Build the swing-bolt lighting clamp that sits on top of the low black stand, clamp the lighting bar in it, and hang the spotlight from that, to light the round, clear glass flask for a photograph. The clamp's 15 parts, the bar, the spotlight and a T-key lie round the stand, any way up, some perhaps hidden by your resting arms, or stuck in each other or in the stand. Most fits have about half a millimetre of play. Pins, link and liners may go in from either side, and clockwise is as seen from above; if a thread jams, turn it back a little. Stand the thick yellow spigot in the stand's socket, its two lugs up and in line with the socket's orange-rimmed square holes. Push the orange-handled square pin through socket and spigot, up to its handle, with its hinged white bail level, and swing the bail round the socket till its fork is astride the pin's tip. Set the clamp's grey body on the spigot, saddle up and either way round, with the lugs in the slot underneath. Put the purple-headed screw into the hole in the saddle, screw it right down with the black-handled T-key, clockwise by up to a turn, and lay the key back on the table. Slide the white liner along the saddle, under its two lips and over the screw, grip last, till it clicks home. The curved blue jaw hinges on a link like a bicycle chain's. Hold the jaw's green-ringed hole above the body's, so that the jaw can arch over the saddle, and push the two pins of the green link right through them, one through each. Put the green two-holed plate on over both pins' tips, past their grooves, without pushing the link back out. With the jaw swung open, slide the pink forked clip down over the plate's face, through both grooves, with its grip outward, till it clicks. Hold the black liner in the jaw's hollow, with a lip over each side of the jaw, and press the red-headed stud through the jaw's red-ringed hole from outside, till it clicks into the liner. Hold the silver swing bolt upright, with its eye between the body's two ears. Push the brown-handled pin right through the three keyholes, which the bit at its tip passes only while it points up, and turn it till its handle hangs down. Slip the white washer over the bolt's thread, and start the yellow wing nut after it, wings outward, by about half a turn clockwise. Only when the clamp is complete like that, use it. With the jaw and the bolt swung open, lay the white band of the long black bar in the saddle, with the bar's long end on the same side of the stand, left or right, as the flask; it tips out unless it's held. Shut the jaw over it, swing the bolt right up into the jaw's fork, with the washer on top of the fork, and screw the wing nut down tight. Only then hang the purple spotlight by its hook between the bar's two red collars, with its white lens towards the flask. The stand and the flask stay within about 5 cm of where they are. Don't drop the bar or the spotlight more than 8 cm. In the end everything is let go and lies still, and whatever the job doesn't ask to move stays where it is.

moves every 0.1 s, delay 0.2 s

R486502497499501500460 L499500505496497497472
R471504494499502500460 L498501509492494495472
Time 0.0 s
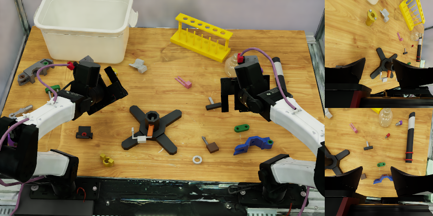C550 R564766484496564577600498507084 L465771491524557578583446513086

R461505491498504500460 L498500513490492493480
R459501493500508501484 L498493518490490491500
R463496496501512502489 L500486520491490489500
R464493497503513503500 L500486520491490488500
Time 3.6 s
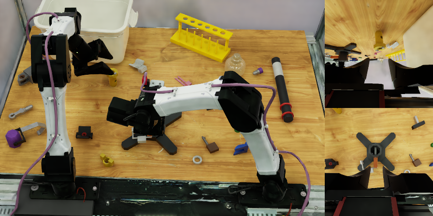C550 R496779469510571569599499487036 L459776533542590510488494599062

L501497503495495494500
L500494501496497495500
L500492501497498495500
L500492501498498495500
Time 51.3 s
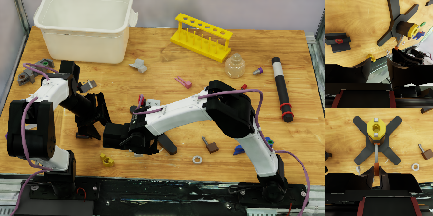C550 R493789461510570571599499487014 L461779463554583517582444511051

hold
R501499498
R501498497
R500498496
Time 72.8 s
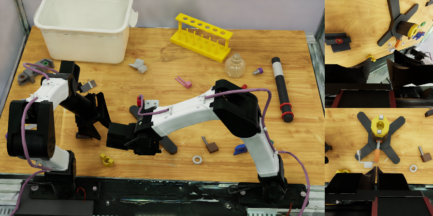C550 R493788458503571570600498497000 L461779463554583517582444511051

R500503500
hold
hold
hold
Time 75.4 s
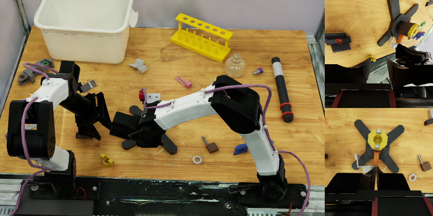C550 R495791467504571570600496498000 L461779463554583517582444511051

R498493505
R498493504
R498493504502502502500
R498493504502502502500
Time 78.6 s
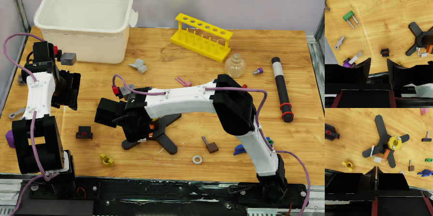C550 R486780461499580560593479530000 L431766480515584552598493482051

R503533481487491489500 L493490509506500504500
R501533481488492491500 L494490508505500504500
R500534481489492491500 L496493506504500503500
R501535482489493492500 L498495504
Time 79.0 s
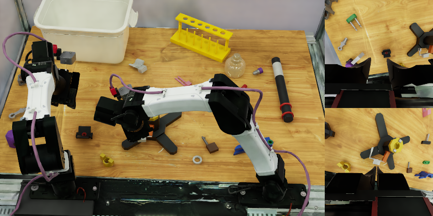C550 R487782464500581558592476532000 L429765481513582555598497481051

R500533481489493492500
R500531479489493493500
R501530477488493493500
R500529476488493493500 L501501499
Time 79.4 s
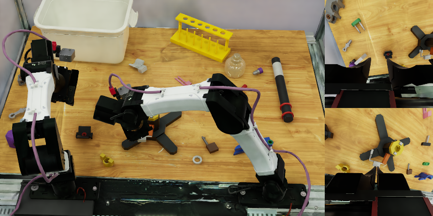C550 R487783465501581558591475533000 L429764482512581557598499481051

R501529475488493493500 L501501499
R501529475489493493500 L501501499
R501526477490494494500 L501501499
R502519481491496495500 L501501499
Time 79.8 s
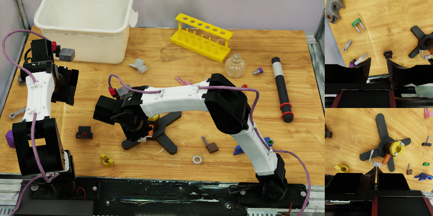C550 R487786465502583556590474535000 L429764482512581557598499481051

R502514485493497497500 L501501499
R504510490495498497500
R504503494498499498500
R503498497
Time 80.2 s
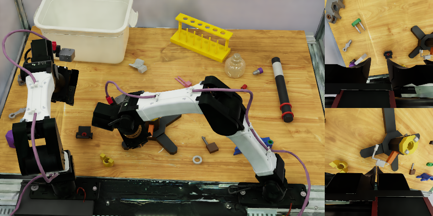C550 R487791461503587550588474540000 L429764482512581557598499481051

R503497499
R503497500
R502497501
R501497502
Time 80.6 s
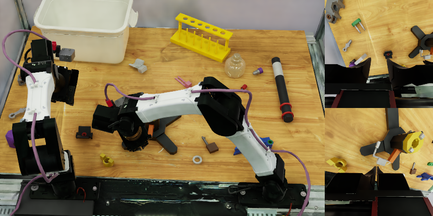C550 R487791459504587549587473541000 L429764482512581557598499481051

R500496502
R500496502
R500496502
R499496502
R499497502
R499497502
R499497502
R499497502
R499497501
R499497501
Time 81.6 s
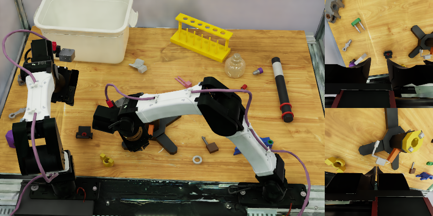C550 R488791460504587550587473541000 L429764482512581557598499481051

R499497501
R493497506
R487496512499500500500
R480496518
R476501522
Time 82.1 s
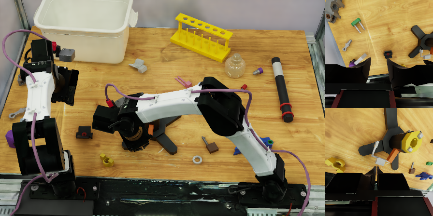C550 R487790460503586550587473540000 L429764482512581557598499481051

R485513525498500495500
R492519526497499493500
R497518527497499493500
R497514529497498495500
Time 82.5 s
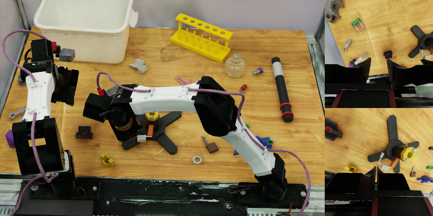C550 R478787467501586551589476539000 L429764482512581557598499481051

R499512530497498496500
R500513530497498496500
R501515520497498496500
R501517518497497496500
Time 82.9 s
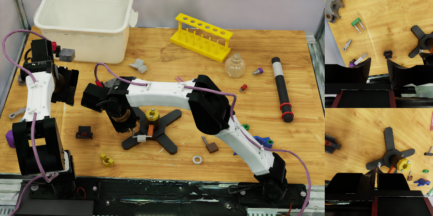C550 R478786476502585552589474538000 L429764482512581557598499481051

R502517515496497496500
R501516516496497497500
R500516514496498498500
R501516512496498498500
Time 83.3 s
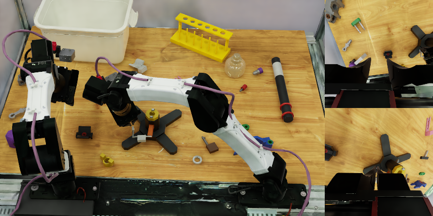C550 R478786481503585553588473539000 L429764482512581557598499481051

R500516509496498499500
R500517508496498499500
R500517509496498499500
R500516510496498500500
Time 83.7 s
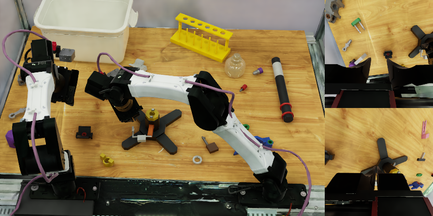C550 R480786484504585552588472539000 L429764482512581557598499481051

R500517510496498500500
R498517508496499500500
R497517505496499500500
R496517502496498500500
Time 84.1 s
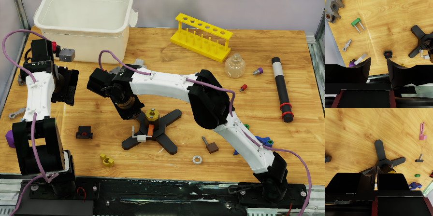C550 R482786487505585552588471539000 L429764482512581557598499481051

R495517501496498500500
R495516501496498500500
R495515501497499501500
R496511502
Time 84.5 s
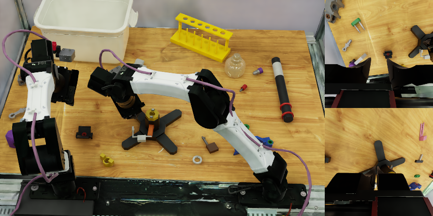C550 R481787487505586551587471540000 L429764482512581557598499481051

R496503502
R497499501
hold
hold
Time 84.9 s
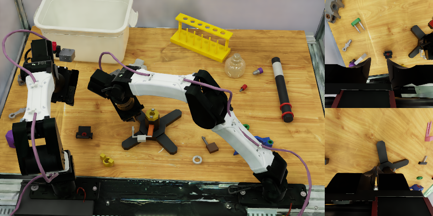C550 R480790488504587549587473541000 L429764482512581557598499481051

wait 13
R501498500
R496477500
R492455500
R505439502
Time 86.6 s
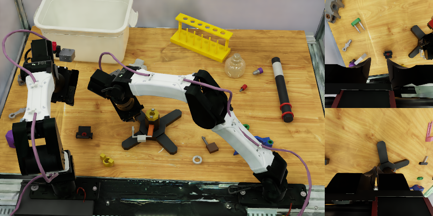C550 R481790487504587549587473541000 L429764482512581557598499481051

R526442502
R554455498497500492500
R561448501497500493500
R560435506
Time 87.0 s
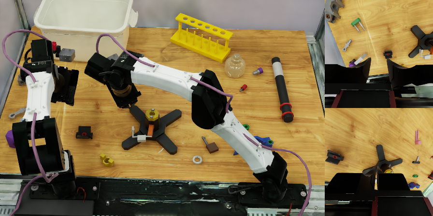C550 R482774488502587550588474541000 L429764482512581557598499481051

R557430506
R541452493499506500500
R525475481498514500500
R509498473497520500500
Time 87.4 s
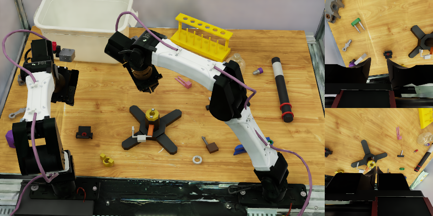C550 R498754491503586552589474537000 L429764482512581557598499481051

R502507472498524501500
R490521478499519500500
R482533486499513499500
R476541492500508498500
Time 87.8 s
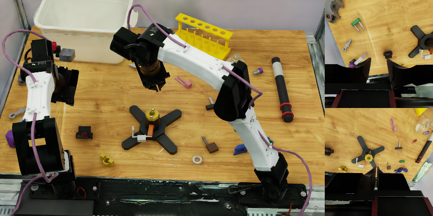C550 R500753484510587548594477523000 L429764482512581557598499481051

R479534496500506499500
R476535497501504500500
R473536498502503500500
R470540497502503500500
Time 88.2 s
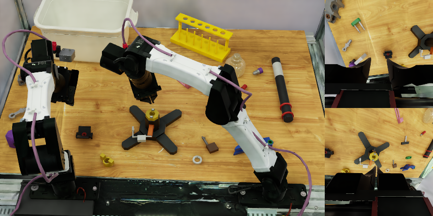C550 R494763481514587547595475518000 L429764482512581557598499481051

R467546496
R465545496
R472531499502502503500
R474526500503502503500
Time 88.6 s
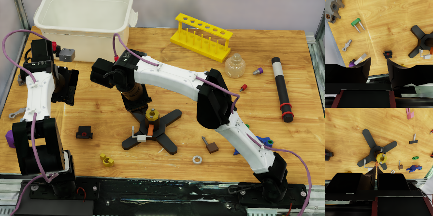C550 R487775478516588546594473518000 L429764482512581557598499481051

R476523500503502503500
R479520500502502502500
R484523505
R490521509
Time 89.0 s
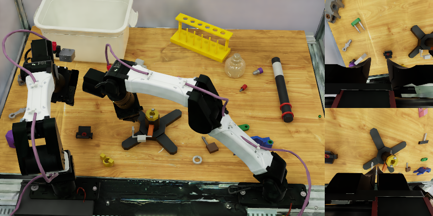C550 R481781478514587547595475518000 L429764482512581557598499481051

R493518513
R493515512
R495513514
R497512514
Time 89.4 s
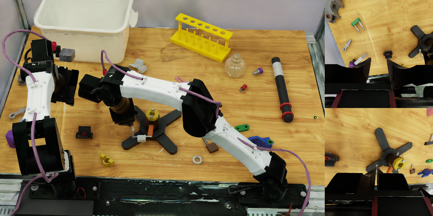C550 R478785478514587547595475518000 L429764482512581557598499481051

R498512515
R498512515
R498512514
R498512514
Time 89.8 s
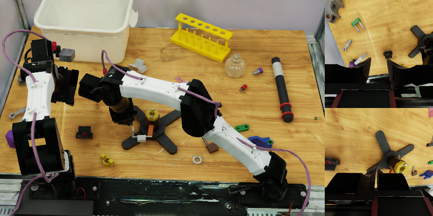C550 R478787481514587547596476516000 L429764482512581557598499481051

R498510511
R498508509
R498507507
R498506506
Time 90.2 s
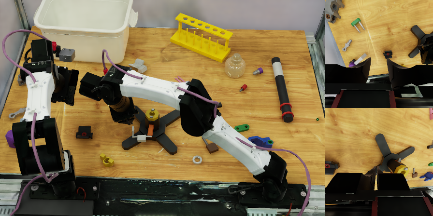C550 R478789483514587547596476516000 L429764482512581557598499481051

R498506506
R500506505
R502505503
R501501502
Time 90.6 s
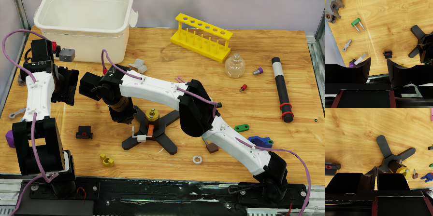C550 R477790484514587547596476517000 L429764482512581557598499481051

hold
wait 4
R505501501
R508502502
R511502502501500499500
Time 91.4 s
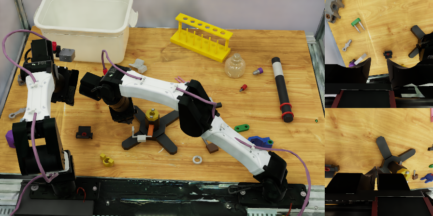C550 R478792485515587547595474517000 L429764482512581557598499481051

R507491503
R501480507503500505500
R499474509503500507500
R501476510503500506500
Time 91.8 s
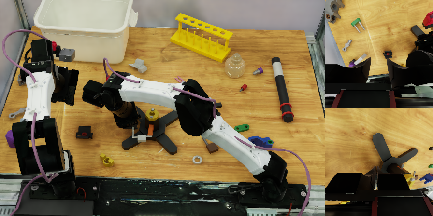C550 R481796485519587546594471517000 L429764482512581557598499481051

R504479510502500505500
R503481507502500504500
R501482504501500504500
R499481502501500504500
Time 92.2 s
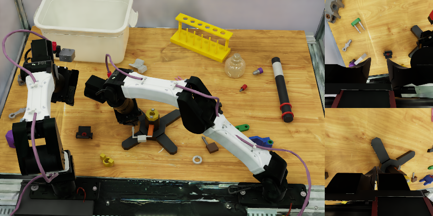C550 R482796487518587547594472516000 L429764482512581557598499481051

R498481501501500504500
R499481501501500504500
R499481500501500504500
R499481500501500504500
R499485500501500503500
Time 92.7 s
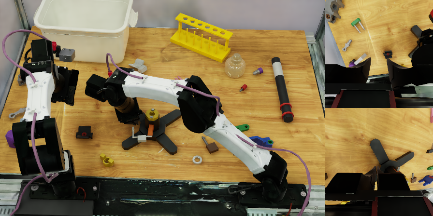C550 R482795488517587547595472516000 L429764482512581557598499481051

R500494499
R501504498
R502509498
R502509498
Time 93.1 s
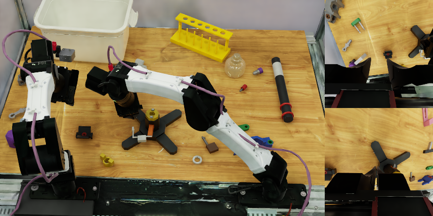C550 R481788489513586549596476516000 L429764482512581557598499481051

R502509498
R502508498
R501508498
R501507499
R501506499
